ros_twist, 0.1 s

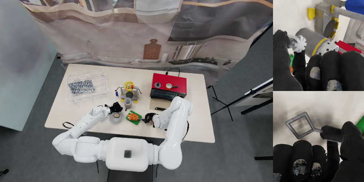R 312 -114 27, -32 76 -57, -74 17 65, 17, tips 0 -141 190, 5 -168 184, -4 -127 90, 6 -125 86, 10 -127 69. L 400 146 74, 35 5 -93, 47 -88 13, 15, tips -19 146 187, -15 163 177, -11 134 94, -1 132 79, 10 126 67. Camera -47 -36 1305, 46 2 -89, 7 -100 1

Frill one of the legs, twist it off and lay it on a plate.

right_twist: {linear: {x: 0.000, y: 0.000, z: 0.000}, angular: {x: 0.00, y: 0.00, z: 0.00}}
right_gripper: {position: 0.000}
right_thumb: {thumb_x: 0.000, thumb_y: 0.000, thumb_z: 0.000}
right_index: {index_x: 0.000, index_y: 0.000, index_z: 0.000}
right_middle: {middle_x: 0.000, middle_y: 0.000, middle_z: 0.000}
right_ring: {ring_x: 0.000, ring_y: 0.000, ring_z: 0.000}
right_little: {little_x: 0.000, little_y: 0.000, little_z: 0.000}
left_twist: {linear: {x: -0.053, y: -0.048, z: 0.017}, angular: {x: -0.26, y: 0.38, z: 0.56}}
left_gripper: {position: 0.000}
left_thumb: {thumb_x: 0.000, thumb_y: 0.000, thumb_z: 0.000}
left_index: {index_x: 0.000, index_y: 0.000, index_z: 0.000}
left_middle: {middle_x: 0.000, middle_y: 0.000, middle_z: 0.000}
left_ring: {ring_x: 0.000, ring_y: 0.000, ring_z: 0.000}
left_little: {little_x: 0.000, little_y: 0.000, little_z: 0.000}
